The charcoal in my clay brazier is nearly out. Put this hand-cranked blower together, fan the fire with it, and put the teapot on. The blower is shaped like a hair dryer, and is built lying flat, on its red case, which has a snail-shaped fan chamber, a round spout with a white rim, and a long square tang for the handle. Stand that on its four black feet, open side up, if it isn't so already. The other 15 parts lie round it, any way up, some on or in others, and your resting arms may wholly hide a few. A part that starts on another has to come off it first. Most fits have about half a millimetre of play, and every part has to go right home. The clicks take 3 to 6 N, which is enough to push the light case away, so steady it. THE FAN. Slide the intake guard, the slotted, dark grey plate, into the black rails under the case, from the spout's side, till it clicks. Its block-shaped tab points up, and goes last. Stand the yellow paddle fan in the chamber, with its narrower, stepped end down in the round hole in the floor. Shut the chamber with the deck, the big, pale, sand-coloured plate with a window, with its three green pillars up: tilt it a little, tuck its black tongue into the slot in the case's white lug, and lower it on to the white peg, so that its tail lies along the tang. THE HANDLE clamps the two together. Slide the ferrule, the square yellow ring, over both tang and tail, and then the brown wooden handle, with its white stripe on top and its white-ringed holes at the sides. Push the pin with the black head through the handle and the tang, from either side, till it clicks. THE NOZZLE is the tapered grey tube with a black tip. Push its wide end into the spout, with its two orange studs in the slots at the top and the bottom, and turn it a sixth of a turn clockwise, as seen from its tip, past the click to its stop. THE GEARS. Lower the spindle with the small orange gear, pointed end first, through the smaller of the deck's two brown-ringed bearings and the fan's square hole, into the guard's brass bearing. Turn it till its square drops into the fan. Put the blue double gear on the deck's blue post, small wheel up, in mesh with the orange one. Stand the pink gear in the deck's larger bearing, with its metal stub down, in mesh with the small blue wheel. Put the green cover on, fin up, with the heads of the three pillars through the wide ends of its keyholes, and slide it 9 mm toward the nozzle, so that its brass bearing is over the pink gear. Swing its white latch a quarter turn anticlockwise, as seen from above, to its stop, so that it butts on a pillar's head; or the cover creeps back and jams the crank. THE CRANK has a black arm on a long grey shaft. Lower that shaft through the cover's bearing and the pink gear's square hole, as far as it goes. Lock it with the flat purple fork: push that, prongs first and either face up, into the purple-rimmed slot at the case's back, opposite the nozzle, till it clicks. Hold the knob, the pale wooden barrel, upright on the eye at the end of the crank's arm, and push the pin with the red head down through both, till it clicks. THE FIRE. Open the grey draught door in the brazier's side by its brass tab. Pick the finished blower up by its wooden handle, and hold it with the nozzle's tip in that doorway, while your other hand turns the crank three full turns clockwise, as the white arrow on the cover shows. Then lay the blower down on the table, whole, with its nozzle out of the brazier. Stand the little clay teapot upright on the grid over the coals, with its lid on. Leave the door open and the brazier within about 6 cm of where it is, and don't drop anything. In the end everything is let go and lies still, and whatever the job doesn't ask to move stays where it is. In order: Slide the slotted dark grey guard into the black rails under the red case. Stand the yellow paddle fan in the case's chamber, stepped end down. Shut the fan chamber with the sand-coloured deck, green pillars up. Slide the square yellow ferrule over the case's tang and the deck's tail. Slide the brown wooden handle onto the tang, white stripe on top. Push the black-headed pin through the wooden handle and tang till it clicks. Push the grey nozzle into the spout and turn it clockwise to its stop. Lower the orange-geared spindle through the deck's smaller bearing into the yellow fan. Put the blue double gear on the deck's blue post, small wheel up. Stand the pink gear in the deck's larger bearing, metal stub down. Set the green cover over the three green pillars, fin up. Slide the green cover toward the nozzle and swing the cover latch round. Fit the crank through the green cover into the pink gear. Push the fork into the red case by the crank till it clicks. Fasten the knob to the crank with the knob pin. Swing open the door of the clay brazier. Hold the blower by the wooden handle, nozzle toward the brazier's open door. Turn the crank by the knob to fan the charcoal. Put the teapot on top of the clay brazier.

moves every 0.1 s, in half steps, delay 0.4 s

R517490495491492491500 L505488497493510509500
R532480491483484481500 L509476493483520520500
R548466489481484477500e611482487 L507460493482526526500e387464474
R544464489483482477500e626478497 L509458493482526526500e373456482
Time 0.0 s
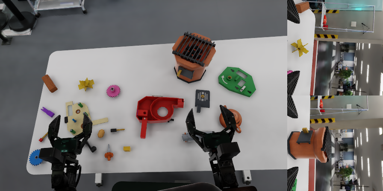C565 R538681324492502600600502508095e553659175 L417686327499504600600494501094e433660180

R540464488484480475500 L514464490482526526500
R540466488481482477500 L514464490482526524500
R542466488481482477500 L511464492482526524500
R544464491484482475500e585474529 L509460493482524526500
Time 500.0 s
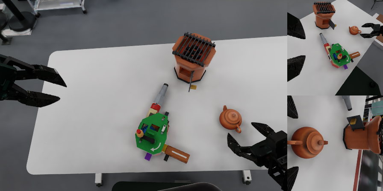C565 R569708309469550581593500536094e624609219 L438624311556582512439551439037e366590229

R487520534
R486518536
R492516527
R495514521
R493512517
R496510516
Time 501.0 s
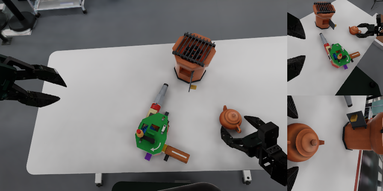C565 R566713318469550581594500535094e621614226 L438624311556582512439551439037e366590229

R496508512
R497506506
hold
R500500498500498500460
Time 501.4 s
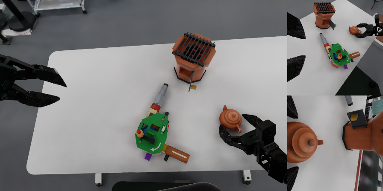C565 R565715320469550581594500535094e620616228 L438624311556582512439551439037e366590229

R500500498500498500460
R502500498500500500460
R502500498500500500460
R502500500500500500460
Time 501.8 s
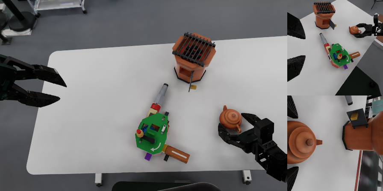C565 R564715321469550581593501536091e619616229 L438624311556582512439551439037e366590229

R500500500500500500460
hold
hold
hold
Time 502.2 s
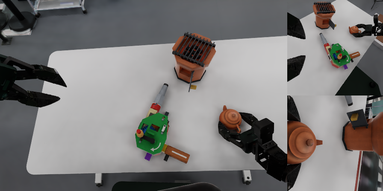C565 R564715321469550581593500536079e620615228 L438624311556582512439551439037e366590229

hold
R500470502
R499438504
R496410512502502500490
R491402517502504500490
R489398521
R489398521504502503490
R489398521504504501490
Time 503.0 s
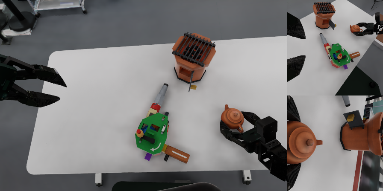C565 R565707320469552580593500536079e622610225 L438624311556582512439551439037e366590229

R489400519
R484398522504502501490
R488398524
R481402531504502501490
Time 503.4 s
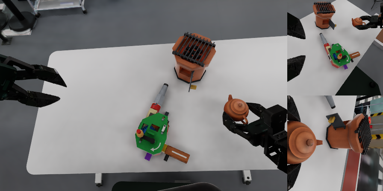C565 R564689322472552581595500533079e625602218 L438624311556582512439551439037e366590229

R482404540504504501490
R472412550
R469418560504502501490
R464436565
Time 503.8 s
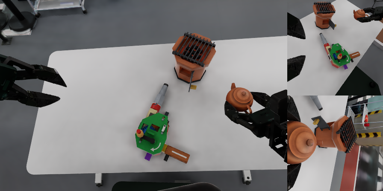C565 R562672326474552581595500530079e626597215 L438624311556582512439551439037e366590229

R465448568504502499490
R474466551
R474474553
R472484561502502500490
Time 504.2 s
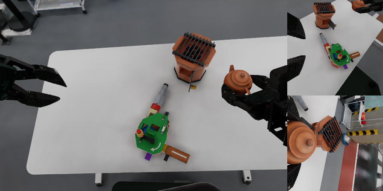C565 R557658336475551582596501528079e626595221 L438624311556582512439551439037e366590229

R471484554
R471488554
R470492562502504500490
R472494552
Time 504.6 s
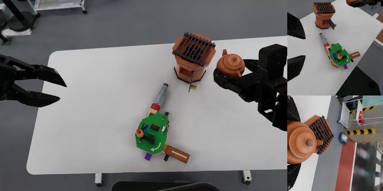C565 R552654347477551583596500527079e623596232 L438624311556582512439551439037e366590229

R471496554
R472498564500502500490
R469494554e466516547
R471498554502502500490e465520543
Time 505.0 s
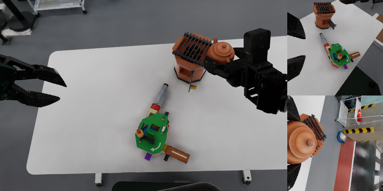C565 R546654357478551583597500525079e617597243 L438624311556582512439551439037e366590229

R472508561
R470508550500502500490
R477514545
R479524543502504500490
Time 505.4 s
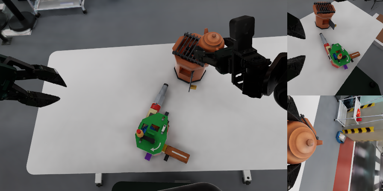C565 R542654368479551584597500524079e611599253 L438624311556582512439551439038e366590229

R478528537
R484524522
R492520513
R495522509
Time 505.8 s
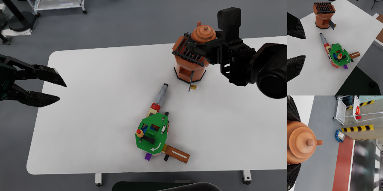C565 R537657378481550584598500522079e604602260 L438624311556582512439551439038e366590229

R493526505
R493522505
R493516505
R493512505
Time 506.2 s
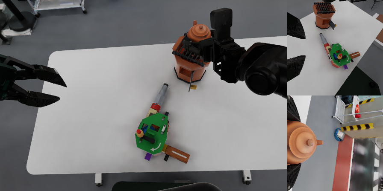C565 R535662382482550585598500521079e600604263 L438624311556582512439551439038e366590229

R493512503
R493514503
R493510503
R494506501
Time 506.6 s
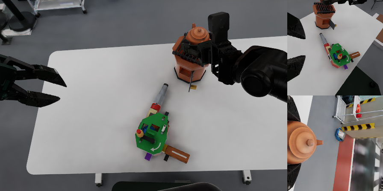C565 R535665382482550584598500521079e599606264 L438624311556582512439551439038e366590229

R494500501
R494498501
R494498501
R494498499
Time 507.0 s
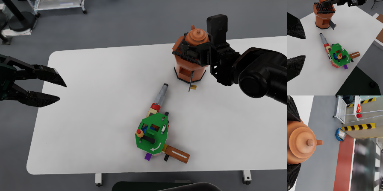C565 R535668383482550584598500521079e598607265 L438624311556582512439551439038e366590229

R496498499
hold
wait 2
R498506500
R498512500
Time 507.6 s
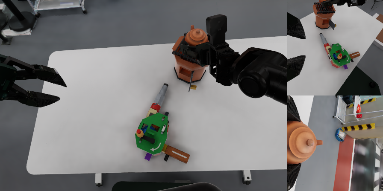C565 R534668383481550584598500521079e598607265 L438624311556582512439551439038e366590229

R498518500500502498490
R500518500
R500518500
R504518501
R502518498
R500512498
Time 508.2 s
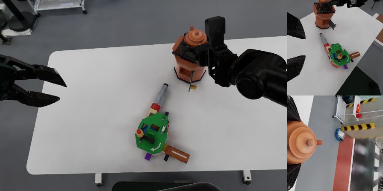C565 R533670383482550585598500521079e597608265 L438624311556582512439551439038e366590229

R500512498
R502512500
R502510500
R502506500
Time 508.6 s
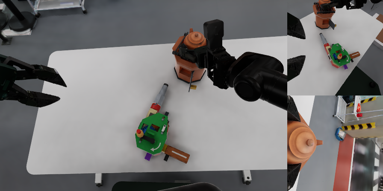C565 R533673383482550585598499521079e596610265 L438624311556582512439551439038e366590229

hold
hold
hold
hold
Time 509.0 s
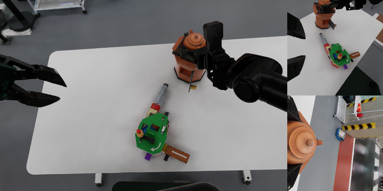C565 R533674383482550585598499521079e596610265 L438624311556582512439551439038e366590229

hold
hold
R500502498498500500516
R500502498498500500516
R500502498500500500514
R500498500500500500509
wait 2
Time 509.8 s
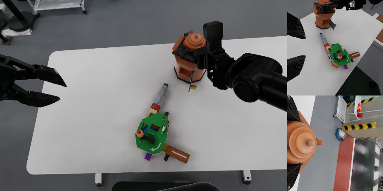C565 R534674383482550585598499521085e596610265 L438624311556582512439551439038e366590229

hold
hold
R502492490
R503486478
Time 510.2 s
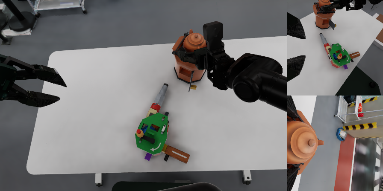C565 R534674383482551584598499521095e596610265 L438624311556582512439551439038e366590229

R509478465
R511474457
R512464449
R511458443
R512440437
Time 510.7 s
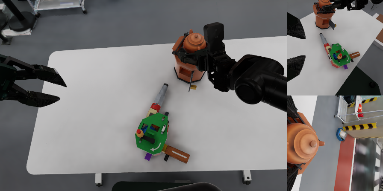C565 R534672379482551584598499521095e599609263 L438624311556582512439551439038e366590229

R510426433
R512416435
R512414435
R506446460
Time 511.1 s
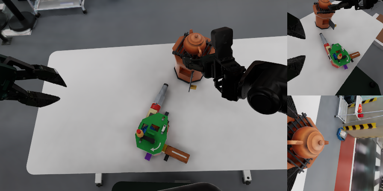C565 R537666369483551584598499521095e606606257 L438624311556582512439551439038e366590229

R500476490
hold
hold
hold
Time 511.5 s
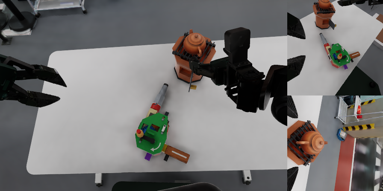C565 R539650356482550585598499521095e614599248 L438624311556582512439551439038e366590229

hold
hold
hold
hold
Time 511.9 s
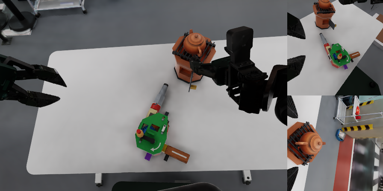C565 R539650355482550585598499521095e615599247 L438624311556582512439551439038e366590229

hold
hold
hold
hold
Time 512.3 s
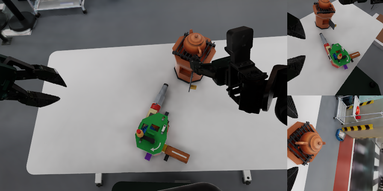C565 R539650356482550584598499521095e615599247 L438624311556582512439551439038e366590229

hold
hold
hold
hold
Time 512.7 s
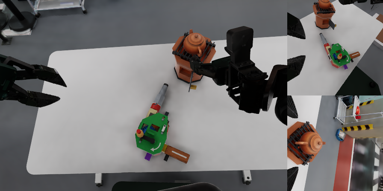C565 R539650356482551584598499521095e615599247 L438624311556582512439551439038e366590229

done
